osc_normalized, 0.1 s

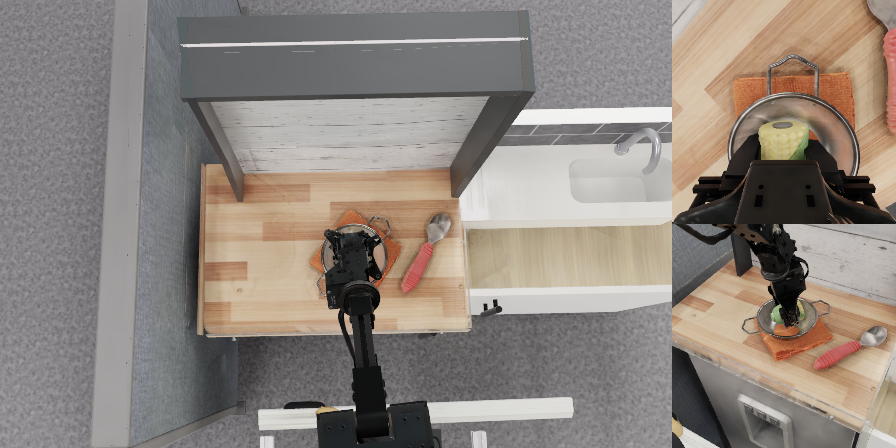R 303 21 39, 20 -1 -98, -66 -74 -13, 32. Camera 144 48 996, 21 0 -98, -3 -100 0

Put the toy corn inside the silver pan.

[0.002, -0.001, -0.006, 0.000, 0.000, 0.000, 1.00]
